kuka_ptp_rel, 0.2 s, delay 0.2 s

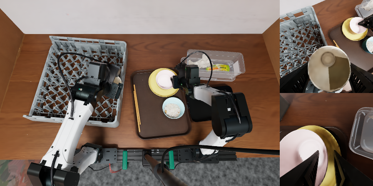R joints 7 106 48 6 -13 1, 417 -166 39, 58 29 -76, 23 -95 -19, 33. L joints -14 72 63 -50 7 10, 304 158 215, 48 -22 -85, -42 -91 0, 74. Camera 10 45 900, 35 -1 -94, -1 -100 1

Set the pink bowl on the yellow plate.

R: PTP_REL {A1 0.55, A2 -5.67, A3 2.96, A4 -6.35, A5 0.68, A6 0.92}
R: GRIP(34.4)
L: GRIP(60.6)
